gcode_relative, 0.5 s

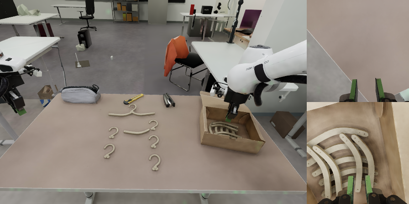R 468 -379 78, 0 -1 -100, 91 -41 0, 14. L 374 506 182, 0 0 -100, -51 -86 0, 29. Camera -75 4 577, 80 -2 -60, 0 -100 3

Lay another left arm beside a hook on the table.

T1 G91 G1 X-0.4 Y0.5 Z-12.6 A0.0 B0.0 C0.0 S14.8
T2 G91 G1 X0.0 Y0.0 Z0.0 A0.0 B0.0 C0.0 S28.7
